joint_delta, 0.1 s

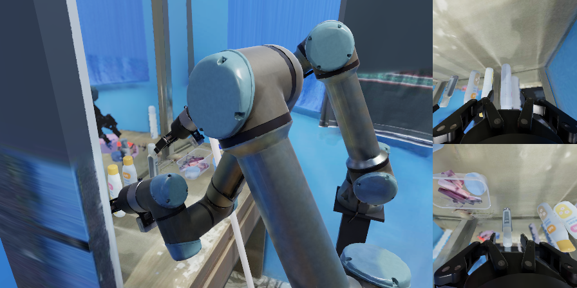R joints 96 -65 109 -179 -97 7, 706 -111 156, 70 -5 -71, 7 100 0, 64. L joints 73 -59 125 -217 -90 0, 668 220 123, 83 -24 -50, 28 96 0, 67. Camera 92 791 645, 36 -84 -41, -92 -40 0

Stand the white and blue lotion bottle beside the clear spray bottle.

R488498513484487508501
